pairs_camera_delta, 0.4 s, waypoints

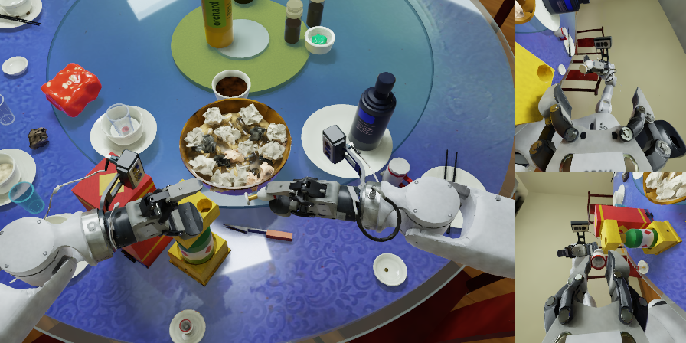R 25 36 689, -96 -12 25, 17 46 87, 25. L -84 44 635, 91 -30 27, 9 -50 -86, 113. Camera 900, 0 -52 -85

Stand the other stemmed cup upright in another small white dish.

R: position x=-1 y=+6 z=+55 rotation rx=+3.1 ry=+8.4 rz=-6.5 grip=-25 | L: position x=-6 y=-9 z=-9 rotation rx=+3.1 ry=-6.6 rz=+8.3 grip=+6
